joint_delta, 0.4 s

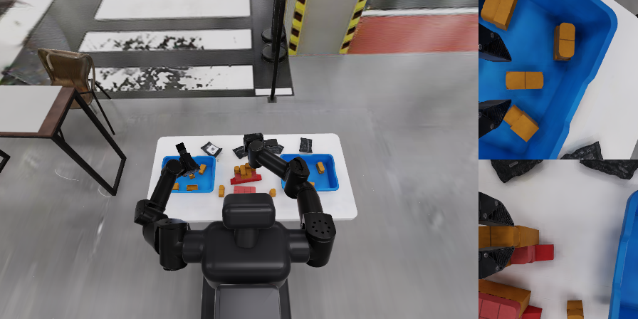R joints -67 -4 79 -50 -161 -37 -76, 559 -50 133, 1 -1 -100, -99 -14 -1, 25. L joints -33 34 -27 -76 101 46 68, 535 311 91, 31 15 -94, 44 -90 0, 47. Camera -197 2 1437, 52 2 -86, 0 -100 -2

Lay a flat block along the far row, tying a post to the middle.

R500501500503499504500513 L495496494517487499482499
